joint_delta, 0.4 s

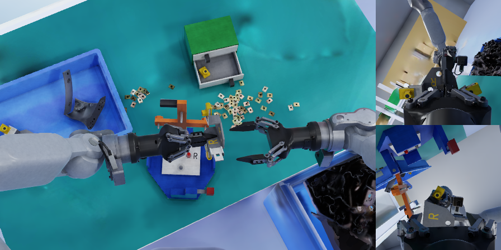R joints -154 -35 72 83 -72 -26 74, 382 -109 206, -9 100 3, -90 -10 43, 88. L joints 143 49 -63 -105 -2 -30 -41, 395 -59 219, 14 -99 -8, -53 -1 -85, 4. Camera 115 3 1254, 29 0 -96, -2 -100 0

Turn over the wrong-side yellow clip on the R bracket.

R499502500495501501503502 L385528519471253483653496
